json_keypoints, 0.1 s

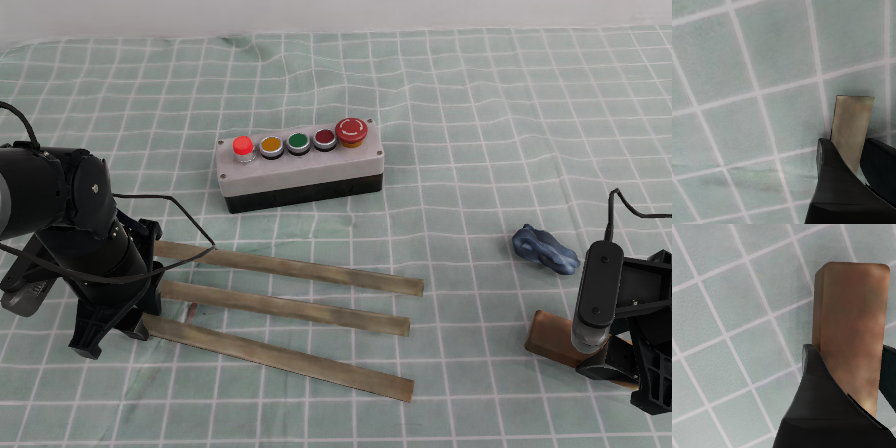R 239 -196 39, 15 30 -94, 90 -43 1, 38. L 298 244 12, 0 1 -100, 96 -27 0, 21. Camera 30 31 517, 60 2 -80, -2 -100 -3
{"right": {"points": [220.3, -231.5, 151.5, 212.6, -183.1, 38.2, 265.0, -207.9, 38.8]}, "left": {"points": [298.4, 242.7, 132.4, 318.1, 238.0, 12.3, 278.2, 249.2, 12.5]}}

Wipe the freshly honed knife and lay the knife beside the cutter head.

{"right": {"points": [220.6, -233.3, 137.4, 213.3, -184.8, 24.9, 259.8, -207.4, 24.0]}, "left": {"points": [298.9, 243.3, 131.2, 306.2, 241.6, 11.0, 286.9, 247.0, 11.4]}}
